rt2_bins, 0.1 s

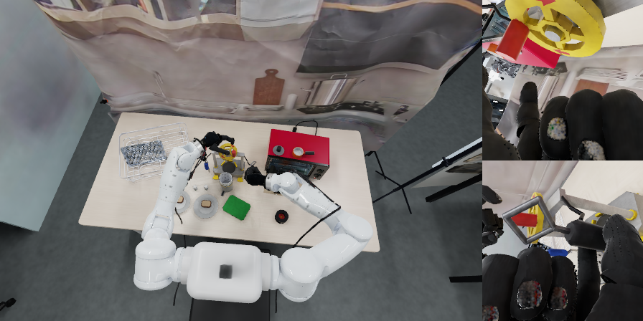R 480 -68 198, 68 3 -73, -1 -100 -5, 18, tips -1 -141 190, 4 -169 185, -4 -127 90, 6 -125 86, 10 -127 69. L 549 50 291, -21 -79 -57, 97 -26 0, 39, tips -33 134 191, -26 178 185, -11 134 94, -1 132 79, 10 126 67. Camera -47 -36 1305, 46 2 -89, 7 -100 1

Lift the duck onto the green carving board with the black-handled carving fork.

0 126 125 131 134 141 127 254 128 128 128 128 128 128 128 128 128 128 128 128 128 128 128 128 128 128 128 128 128 140 128 128 128 128 128 128 128 128 128 128 128 128 128 128 128
